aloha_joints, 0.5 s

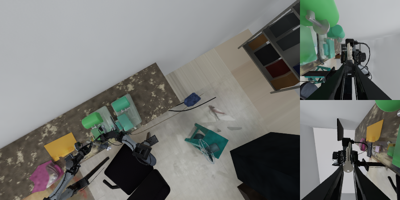R joints 34 88 45 43 -46 86, 281 -63 263, 17 99 -1, 6 -2 -100, 26. L joints -49 93 51 40 21 -88, 279 -5 262, 35 -94 -4, 0 -4 100, 23. Camera 209 -545 1419, 12 -7 -99, -51 -86 0
[-0.847, 1.632, 0.895, 0.697, 0.365, -1.538, 0.24, 0.594, 1.541, 0.780, 0.752, -0.800, 1.497, 0.26]

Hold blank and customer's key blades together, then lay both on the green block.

[-0.832, 1.656, 0.843, 0.792, 0.423, -1.569, 0.00, 0.644, 1.644, 0.761, 0.858, -0.731, 1.558, 0.00]
